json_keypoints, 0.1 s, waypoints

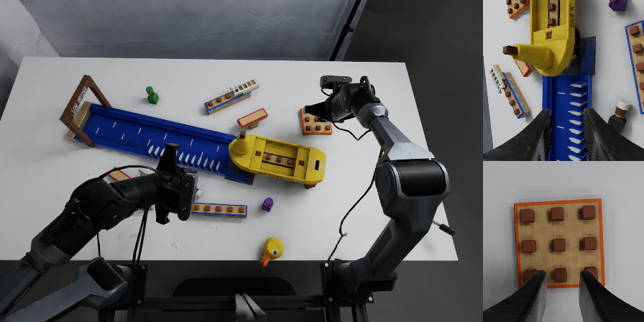R 458 -275 85, 32 2 -95, -5 -100 -4, 25. L 205 100 243, 45 -47 -76, -79 18 -58, 25. Camera -6 2 851, 38 -2 -92, -1 -100 2
{"right": {"points": [419.4, -277.5, 198.4, 458.6, -252.6, 85.5, 456.5, -297.2, 83.8]}, "left": {"points": [150.4, 156.5, 334.5, 187.0, 104.1, 230.5, 222.2, 96.1, 256.5]}}

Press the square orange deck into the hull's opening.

{"right": {"points": [427.3, -271.8, 193.2, 468.1, -248.8, 80.4, 468.4, -293.8, 80.4]}, "left": {"points": [149.1, 158.0, 331.0, 185.7, 105.3, 227.2, 220.4, 96.7, 253.3]}}
